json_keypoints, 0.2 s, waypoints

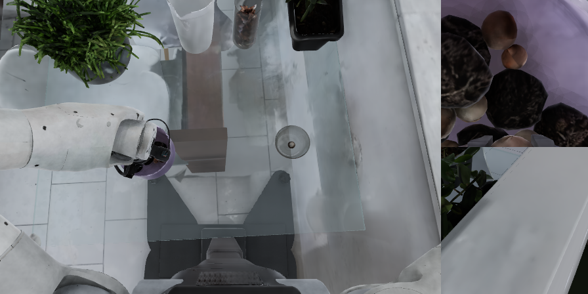R 563 -500 409, 72 41 -56, 50 -87 1, 80. L 314 239 78, 3 16 -99, -97 26 1, 19. Camera 157 12 855, 22 0 -97, 0 -100 0
{"right": {"points": [476.7, -549.1, 475.8, 538.3, -456.8, 408.2, 588.1, -543.1, 409.2]}, "left": {"points": [309.7, 220.1, 196.5, 294.9, 244.1, 78.3, 332.5, 234.0, 77.9]}}

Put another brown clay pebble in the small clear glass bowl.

{"left": {"points": [314.1, 226.9, 231.7, 304.2, 242.9, 112.4, 330.1, 236.0, 112.4]}}
